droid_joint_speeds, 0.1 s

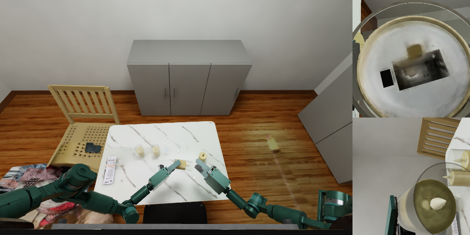R joints -97 77 45 -50 20 -54 80, 329 -117 203, 71 71 -3, 1 -5 -100, 79. L joints 54 99 -144 44 61 -64 -44, 334 -6 188, 66 -75 -7, -7 -16 99, 52. Torso joints 140. Base. Camera 60 0 984, 59 0 -81, 0 -100 1

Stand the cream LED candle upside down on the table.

[-0.12, -0.17, -0.02, -0.58, 0.13, 0.57, -0.48, 0.00, -0.16, -0.12, -0.01, 0.38, -0.11, 0.17, 0.61, 0.85, 0.000, 0.000, 0.000, 0.00]
